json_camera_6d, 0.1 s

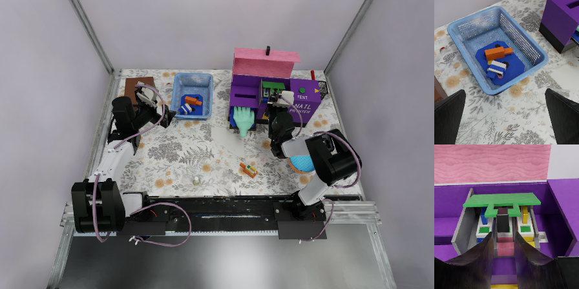R 236 -194 963, 10 -92 37, 99 10 -1, 21. L -204 -146 899, 53 -62 58, 84 49 -24, 92. Camera 940, 2 -47 -88
{"right": {"position": [0.236, -0.194, 0.963], "rotation": [0.033, -0.368, -0.929, 0.995, 0.104, -0.006], "gripper": 0.021}, "left": {"position": [-0.204, -0.146, 0.899], "rotation": [0.133, -0.612, -0.779, 0.835, 0.493, -0.245], "gripper": 0.092}}

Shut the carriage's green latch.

{"right": {"position": [0.236, -0.195, 0.955], "rotation": [0.042, -0.341, -0.939, 0.994, 0.108, 0.005], "gripper": 0.020}, "left": {"position": [-0.204, -0.146, 0.899], "rotation": [0.133, -0.612, -0.780, 0.834, 0.494, -0.246], "gripper": 0.092}}
